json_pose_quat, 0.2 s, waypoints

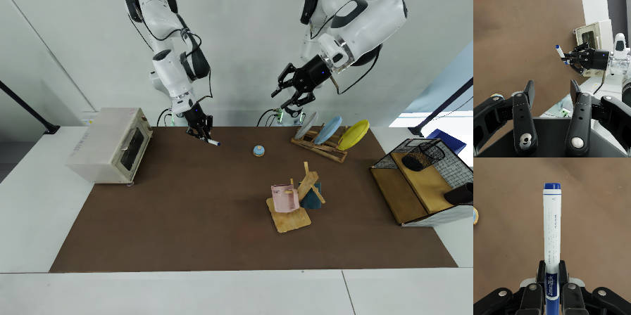R 482 -148 229, 24 34 -91, 73 -69 -7, 14. L 503 119 441, 5 -70 -72, -26 -70 66, 50. Camera 1009 -38 799, -60 2 -80, 2 100 1
{"right": {"position": [0.482, -0.148, 0.229], "rotation": [0.114, -0.900, -0.380, -0.181], "gripper": 0.014}, "left": {"position": [0.503, 0.119, 0.441], "rotation": [0.370, 0.919, -0.113, 0.073], "gripper": 0.050}}

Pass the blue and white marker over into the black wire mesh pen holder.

{"right": {"position": [0.480, -0.112, 0.260], "rotation": [0.141, -0.876, -0.410, -0.212], "gripper": 0.000}, "left": {"position": [0.501, 0.115, 0.442], "rotation": [0.394, 0.908, -0.110, 0.086]}}
